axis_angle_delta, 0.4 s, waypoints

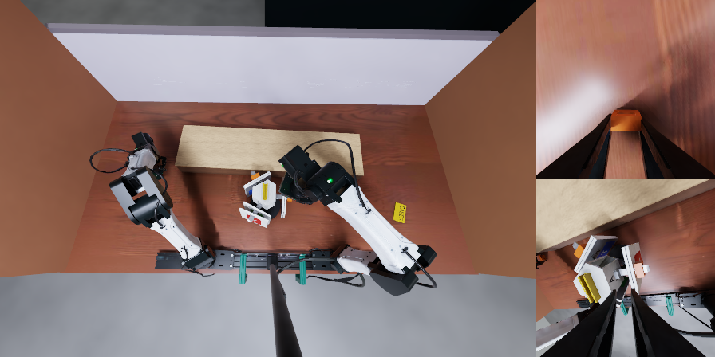R 215 -42 250, 18 23 -96, -29 -92 -28, 20. L 360 524 20, 5 39 -92, 99 -14 -1, 31. Camera 23 32 896, 34 -1 -94, 1 -100 1

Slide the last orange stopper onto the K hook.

right position: -0.3 -5.4 -0.5; rotation: 0.44 0.18 -0.88 10.3; gripper: 2.0
left position: 0.0 -0.1 1.7; rotation: -0.04 0.03 -1.00 0.3; gripper: 1.7
